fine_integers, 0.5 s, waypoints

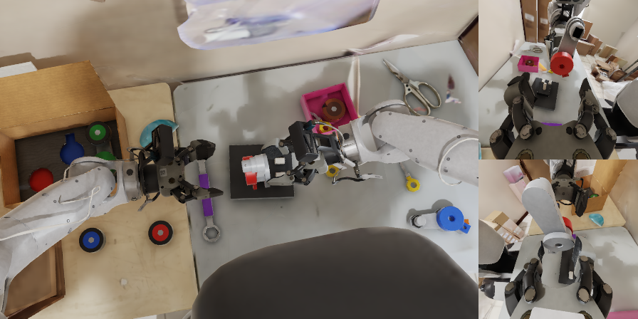R 369 -51 201, -6 95 -29, 98 1 -17, 56. L 379 49 201, -1 -100 -6, -97 0 24, 85. Camera 183 36 1088, 23 -4 -97, -16 -99 0
36853,-5077,20139,-14707,-13088,-8965,5649,37913,4851,20125,13542,-10711,9991,8502

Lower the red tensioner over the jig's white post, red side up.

37384,-4727,20513,-14529,-12911,-9137,1567,37412,3561,20585,13552,-9601,9548,8620
